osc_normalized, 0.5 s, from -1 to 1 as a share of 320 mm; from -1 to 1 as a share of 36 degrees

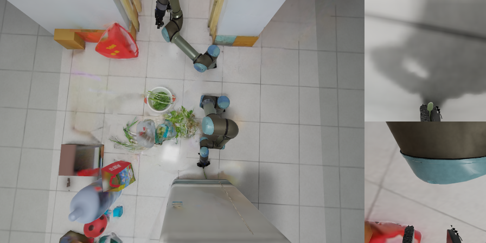R 460 -477 336, 34 6 -94, -21 98 -1, 32. L 255 819 22, 1 62 -78, -100 2 0, 3. Camera 402 437 1446, -1 -7 -100, -99 17 0

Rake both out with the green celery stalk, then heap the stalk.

[0.000, 0.000, 0.000, 0.000, 0.000, 0.000, 0.27, 0.002, 0.086, -0.001, 0.000, 0.000, 0.000, 1.00]
